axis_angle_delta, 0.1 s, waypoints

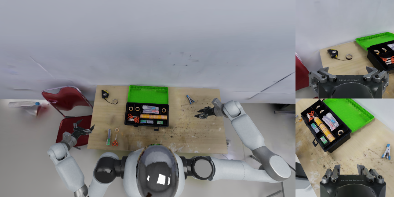R 357 -338 274, 13 46 -88, 76 -62 -21, 45. L 292 461 267, 75 -30 -59, -37 -93 0, 102. Camera 34 32 1465, 35 0 -94, 1 -100 0

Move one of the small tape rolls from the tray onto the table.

right position: 0.4 0.6 0.0; rotation: 0.10 0.36 0.93 0.8; gripper: 4.4
